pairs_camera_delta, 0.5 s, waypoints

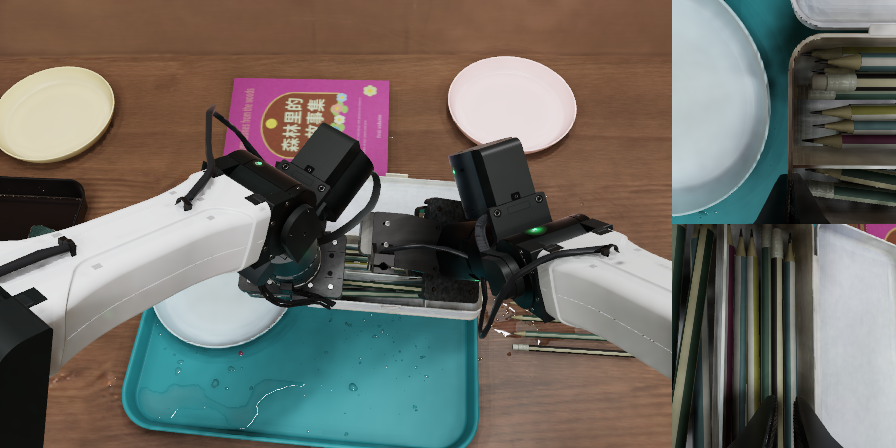R 79 32 715, -43 4 90, 8 -99 9, 10. L -39 64 710, 4 31 95, 100 7 -6, 2. Camera 729, -4 -52 -85

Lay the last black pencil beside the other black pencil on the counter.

R: position x=+0 y=+5 z=+11 rotation rx=-1.6 ry=+0.1 rz=-0.1 grip=-1 | L: position x=+0 y=+1 z=+0 rotation rx=-0.2 ry=+0.3 rz=-0.1 grip=-2
